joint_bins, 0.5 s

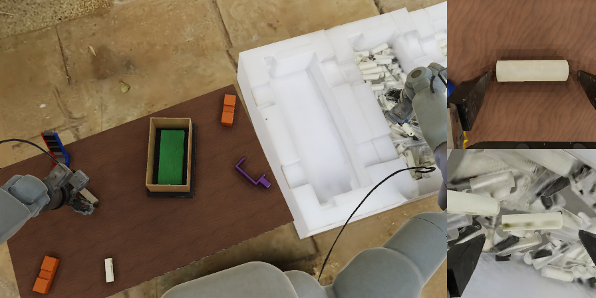R joints -13 30 -46 40 -42 34 -39, 453 -712 155, 13 -23 -96, 87 50 0, 90. L joints 139 46 -51 -87 -80 13 18, 457 309 184, 13 -22 -97, -84 -54 1, 84. Camera 98 -5 1447, 29 -9 -95, -29 -96 0

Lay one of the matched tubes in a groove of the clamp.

128 128 128 128 128 128 128 227 128 128 128 128 128 128 128 110
